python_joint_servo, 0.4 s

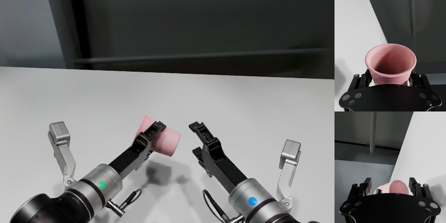R joints -21 4 -16 -120 81 11 -14, 432 -55 149, 89 42 -16, -8 -19 -98, 66. L joints 16 -10 4 -115 -71 40 15, 452 29 131, 80 -56 -21, 5 -28 96, 60. Camera 100 36 562, 71 -6 -71, -3 -100 5
right.servo_j([-0.366, 0.071, -0.278, -2.094, 1.418, 0.191, -0.251])
right.gripper.move(0.066)
left.servo_j([0.276, -0.170, 0.064, -2.000, -1.240, 0.697, 0.263])
left.gripper.move(0.060)

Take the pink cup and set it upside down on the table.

right.servo_j([-0.386, 0.088, -0.320, -2.095, 1.657, 0.145, -0.270])
left.servo_j([0.266, -0.178, 0.101, -1.984, -1.503, 0.526, 0.424])
left.gripper.move(0.037)
